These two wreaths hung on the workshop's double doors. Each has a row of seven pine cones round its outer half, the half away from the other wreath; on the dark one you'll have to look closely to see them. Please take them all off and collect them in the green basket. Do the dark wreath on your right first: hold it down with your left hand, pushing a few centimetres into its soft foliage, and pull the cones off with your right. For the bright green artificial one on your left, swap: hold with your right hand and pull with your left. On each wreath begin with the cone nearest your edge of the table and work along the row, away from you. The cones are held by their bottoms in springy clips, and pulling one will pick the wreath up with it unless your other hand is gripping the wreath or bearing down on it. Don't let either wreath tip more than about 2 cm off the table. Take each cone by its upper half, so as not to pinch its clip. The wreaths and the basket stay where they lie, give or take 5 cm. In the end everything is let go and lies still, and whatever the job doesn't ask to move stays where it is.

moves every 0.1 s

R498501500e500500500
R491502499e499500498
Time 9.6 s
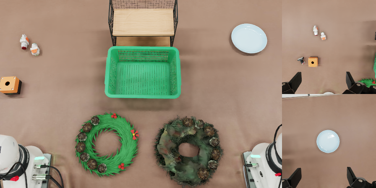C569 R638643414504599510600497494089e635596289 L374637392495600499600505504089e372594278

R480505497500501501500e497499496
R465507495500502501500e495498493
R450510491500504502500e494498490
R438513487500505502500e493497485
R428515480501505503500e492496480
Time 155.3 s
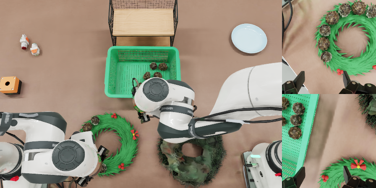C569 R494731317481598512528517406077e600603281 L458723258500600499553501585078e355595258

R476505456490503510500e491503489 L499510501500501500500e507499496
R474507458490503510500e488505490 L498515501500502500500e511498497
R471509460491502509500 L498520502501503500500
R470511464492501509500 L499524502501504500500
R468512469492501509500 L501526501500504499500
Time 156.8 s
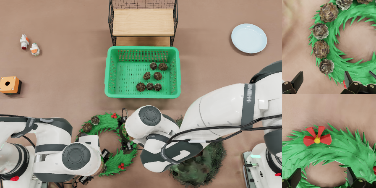C569 R474754289463593493520501402089e580618283 L456741259499600498563502578083e372593261

R497506503499500503500 L502522502502503499500
R497504503499500503500 L502519502502502499500
R498503504 L501517502
R498503504 L501517502
R498503504 L501517502
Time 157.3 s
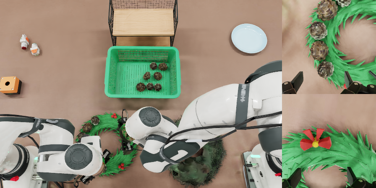C569 R473756289462592492520500402089e578619284 L456746259499600498564502577083e378594262

R499505504 L501517502
R499507505 L500518501
R500507505 L500516500
R501505506 L500513500
R501504506 L500510499
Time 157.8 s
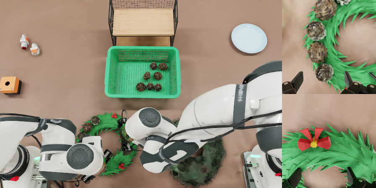C569 R473757289462592492520500402089e577620284 L456749259499600498564502576083e382594263

R501504506 L501508500
R501504506 L501507500
R501504506 L501507500
R501504506 L501507500
R501504505 L501507500
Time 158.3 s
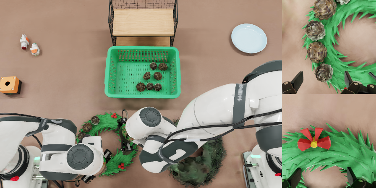C569 R473757289461592492520500402089e577620285 L457749259499600498564502576083e383594263

R502504505 L500506499
R502504504 L499505499
R503504504 L499503500
R503504504
R503504504
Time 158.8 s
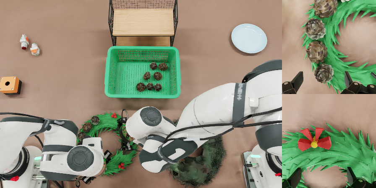C569 R473757289460591492520500402089e577621285 L457751259500600499564501577083e385594264

R503504504
R503504504
R502508503 L499499501500500500470
R501512501 L499499502500500500470
R501513501 L498499502500500500470
R501513501 L498499502500500500460
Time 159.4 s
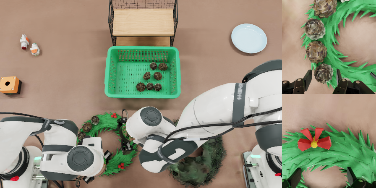C569 R473757289460591492520500402089e577621285 L457751259500600499564501577053e385594264

R501513501 L498499502500500500460
R501513501 L498499501500501500460
R501513501 L498499501500501500460
R501513501 L499499501500501500468
R501513501 L499499501500501500468
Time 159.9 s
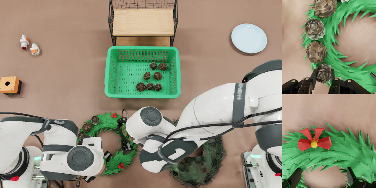C569 R473757289460591492520500402089e577621285 L457751259500600499564501577032e385594264

R501513501 L499499501500501500468
R501513501 L499499501
R501513501 L499499501
R501513501 L499499501
R501513501 L499499501
R501513501 L498496501
R501513501 L498493501
R501513501 L498492501
R501513501 L497489501
R501513501 L497486501
R501513501 L497484501
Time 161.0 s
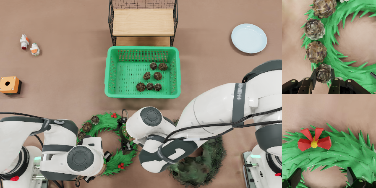C569 R472757289460591492520500402089e577621285 L456750259499600499565501576032e384594263

R502513501 L497485501
R502513501 L498486501
R502513500 L499487500
R503513500 L499488500
R503513500 L500488500
R503513500 L500488500
R503513500 L500488500
R503513500 L500488500
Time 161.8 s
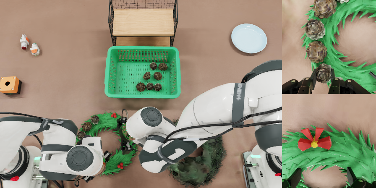C569 R472757289459591492520500402089e577621285 L456750260499600500565501576032e383594263

R503513500 L500488500
R503513500 L500488499
R504513499 L501490499
R504513499 L499495498
R504513499 L496501498
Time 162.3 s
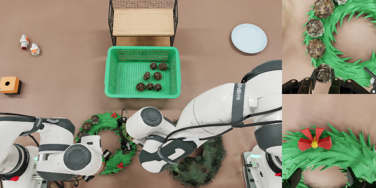C569 R472757290459591492520500402089e577621285 L457745260501600500565500576031e378593262

R504513499 L495505498
R504513499 L495507498
R504513499 L496507498
R504513499 L497506498
R504513499 L497506497
R504513499 L497506497
R504513499 L497506497
R504513499 L497506497
R504513499 L497492498500501501490
R504513499 L497478499500502502490
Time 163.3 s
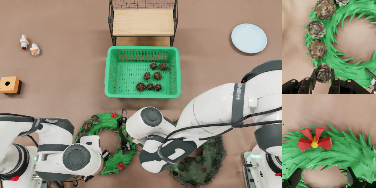C569 R472757290459591492520500402089e577621285 L456745260500600500565500576031e375594261

R504513499 L499459509502506502490
R504513499 L503443519503508501490
R504513499 L505442536504511500490
R504513499 L504448550506512500490
R504513499 L503465558507512500490
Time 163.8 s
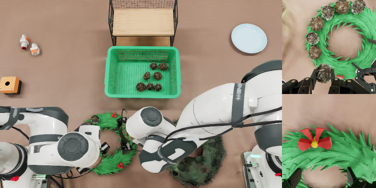C569 R472757290459591492520500402089e577621285 L456727268498600502574500568031e359594259

R504513499 L503480561507511501490
R504513499 L504491558506510502490
R504513499 L505497557506510503490
R504513499 L507499557507511504490
R504513499 L508501555507511504490
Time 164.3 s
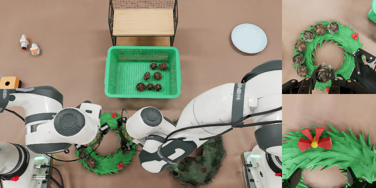C569 R472757290459591492520500402089e577621285 L456722287500600507582496557031e356595259

R504513499 L511503555506511505490
R504513499 L514505556506511505490
R504513499 L516506556506511505490
R504513499 L520507557506511505490
R504513499 L523508558506511504490
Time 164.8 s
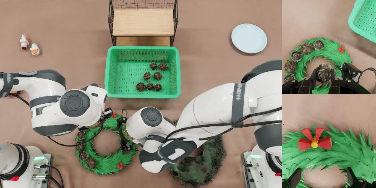C569 R472757290459591492520500402089e577621285 L458720303498599513589496545031e361594261

R504513499 L525509557506511504490
R504513499 L527510557506511504490
R504513499 L529510557506511504490
R504513499 L529511556506511503490
R504513499 L531511556506511503490
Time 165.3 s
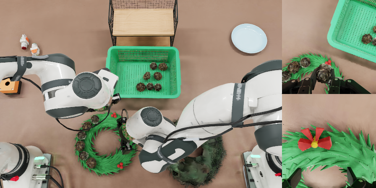C569 R472757290459591492520500402089e577621285 L464718319498598518595496532031e371593267

R504513499 L531511557506512503490
R504513499 L531512555506511503490
R504513499 L533512556506511503490
R504513499 L534513556506511503490
R504513499 L534513555505511503490
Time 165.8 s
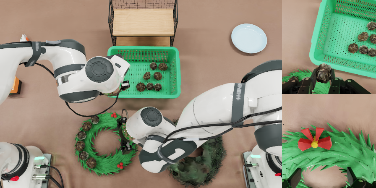C569 R472757290459591492520500402089e577621285 L472717335499597523598496520031e381594273

R504513499 L535514555505510503490
R504513499 L536514556506510503490
R504513499 L536515554506510503490
R504513499 L536515554505509503490
R504513499 L537516555505508503490
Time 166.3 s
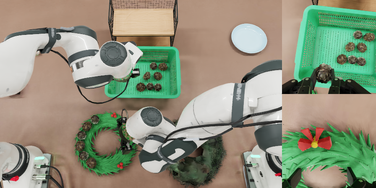C569 R472757290459591492520500402089e577621285 L482716350500596527600497508031e391597280

R504513499 L535516555505508503490
R504513499 L535520555504506503490
R504513499 L535524555503504502490
R504513499 L533527553503502502490e550529529
R504513499 L532536551502501502490e551532530
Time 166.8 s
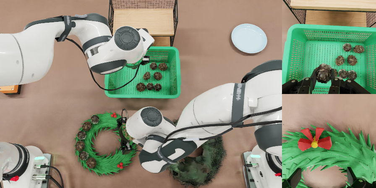C569 R472757290459591492520500402089e577621285 L491716365501595530600498503031e401602287

R504513499 L532544547
R504513499 L532548541
R504513499 L531556536
R504513499 L529560533501500500490
R504513499 L526562531502500499490
